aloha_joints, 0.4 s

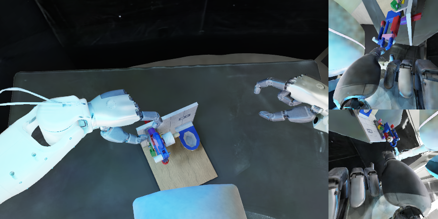R joints 51 -85 40 108 -71 8 21, 424 -214 340, 4 78 -63, -97 -13 -22, 46, tips -47 -68 201, -42 -121 200, -20 -77 98, -1 -80 91, 17 -86 81. L joints 121 -64 -29 110 -84 4 30, 372 75 326, -18 -53 -83, 68 -68 29, 25, tips -45 81 195, -44 113 195, -20 75 101, 1 78 94, 18 84 83. Camera 176 51 1037, 33 -2 -94, -6 -100 0
[2.115, -1.124, -0.508, 1.922, -1.469, 0.071, 0.530, 0.26, -0.045, 0.081, 0.195, -0.044, 0.113, 0.195, -0.020, 0.075, 0.101, 0.001, 0.078, 0.094, 0.018, 0.084, 0.083, 0.895, -1.483, 0.705, 1.882, -1.241, 0.143, 0.370, 0.48, -0.047, -0.068, 0.201, -0.042, -0.121, 0.200, -0.020, -0.077, 0.098, -0.001, -0.080, 0.091, 0.017, -0.086, 0.081]

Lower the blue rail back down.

[2.114, -1.131, -0.520, 1.989, -1.497, 0.065, 0.410, 0.30, -0.045, 0.082, 0.195, -0.043, 0.112, 0.194, -0.020, 0.075, 0.101, 0.000, 0.078, 0.094, 0.018, 0.084, 0.083, 0.895, -1.483, 0.705, 1.882, -1.241, 0.143, 0.370, 0.50, -0.047, -0.068, 0.201, -0.042, -0.121, 0.200, -0.020, -0.077, 0.098, -0.001, -0.080, 0.091, 0.017, -0.086, 0.081]
